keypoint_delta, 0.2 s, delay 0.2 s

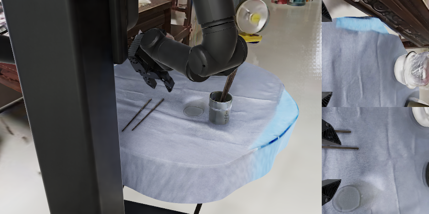R 11 622 1166, 28 82 50, 88 -2 -47, 60. L -285 602 1217, 34 60 73, 90 3 -44, 108. Camera 729, 0 52 85, 100 0 0

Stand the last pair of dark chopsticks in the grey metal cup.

R476525524480517478489518476
